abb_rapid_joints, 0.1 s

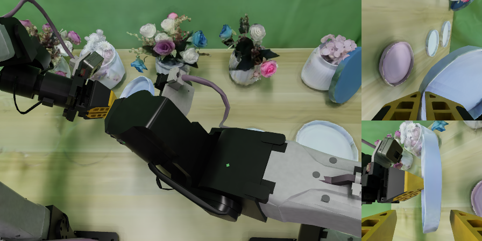R joints 67 73 48 -12 23 73, 205 88 188, 65 52 -55, -1 -72 -69, 54. L joints 13 99 63 -76 58 26, 259 146 136, -1 -87 -50, 0 -50 87, 2. Camera -5 -4 575, 47 3 -88, 3 -100 -1
T_ROB_R: MoveAbsJ [66.6,73.0,47.8,-11.8,23.3,72.7], vmax, fine, tool0;
T_ROB_R: g_MoveTo 53.8;
T_ROB_L: MoveAbsJ [12.9,99.2,63.0,-76.4,57.9,25.6], vmax, fine, tool0;
T_ROB_L: g_MoveTo 2.0;

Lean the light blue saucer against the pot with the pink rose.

T_ROB_R: MoveAbsJ [65.6,73.7,47.9,-12.1,22.5,72.2], vmax, fine, tool0;
T_ROB_R: g_MoveTo 53.7;
T_ROB_L: MoveAbsJ [12.8,99.2,63.0,-76.4,57.9,25.6], vmax, fine, tool0;
T_ROB_L: g_MoveTo 0.0;
